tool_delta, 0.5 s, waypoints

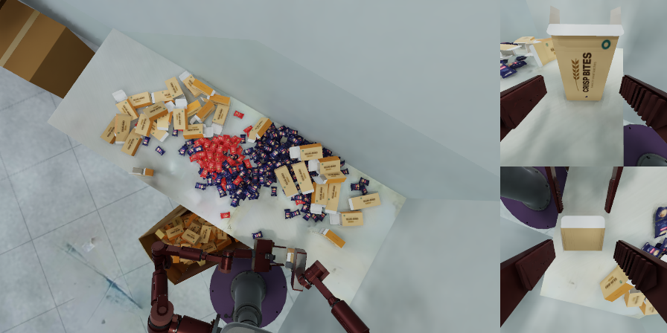R 221 1277 -339, 5 100 -1, 14 0 99, 66. L 170 1372 -333, 95 30 -12, -12 -1 -99, 82. Camera 1441, 0 99 11, 100 0 0

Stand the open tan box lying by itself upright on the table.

R361644508517481545501 L505503498499500500500
